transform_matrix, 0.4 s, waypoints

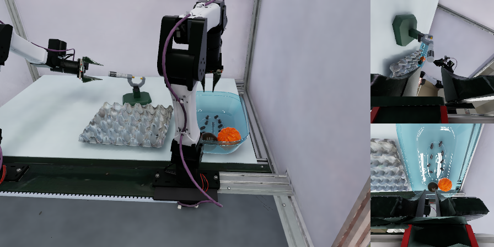R 243 -369 197, 28 -1 -96, -5 -100 0, 24. L 459 89 157, 29 -92 -26, 34 -15 93, 54. Camera -552 -333 565, 84 5 -55, 5 -100 0
right matrix: 0.958 -0.048 0.281 0.243 -0.047 -0.999 -0.009 -0.369 0.282 -0.004 -0.960 0.197; gripper: 0.024
left matrix: 0.893 0.343 0.291 0.459 0.359 -0.154 -0.921 0.089 -0.271 0.926 -0.261 0.157; gripper: 0.054

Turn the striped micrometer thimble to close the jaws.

right matrix: 0.931 -0.179 0.320 0.285 -0.168 -0.984 -0.062 -0.384 0.326 0.005 -0.946 0.172; gripper: 0.023
left matrix: 0.893 0.344 0.289 0.462 0.359 -0.159 -0.920 0.067 -0.271 0.925 -0.266 0.151
